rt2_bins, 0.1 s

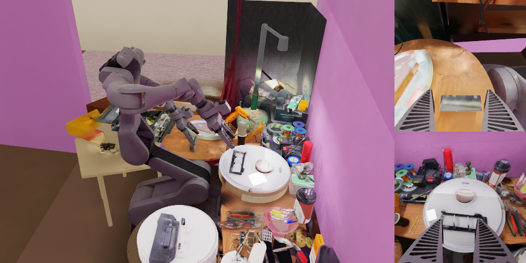R 536 -200 398, 60 -1 -80, -1 -100 0, 73. L 313 246 80, 58 -5 -81, -9 -100 0, 115. Camera 505 -1552 1370, -8 82 -56, 99 10 0

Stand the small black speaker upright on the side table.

0 128 128 128 128 128 128 98 122 129 143 128 128 128 8
